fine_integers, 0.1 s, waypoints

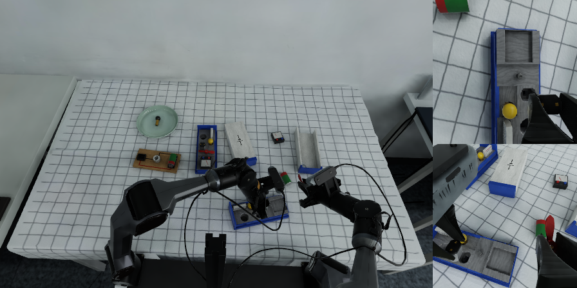R 237 -245 167, 65 44 -62, 55 -84 -1, 13. L 184 -121 105, -5 -38 -92, -95 -26 16, 24. Camera -133 21 928, 55 2 -83, 5 -100 1
23703,-24539,16670,-25081,-7433,-12137,1268,18369,-12116,10541,22347,-16596,2745,2441

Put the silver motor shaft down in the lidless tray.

23748,-24592,16594,-25104,-7481,-12160,488,18306,-12107,10707,22307,-16650,2786,1786
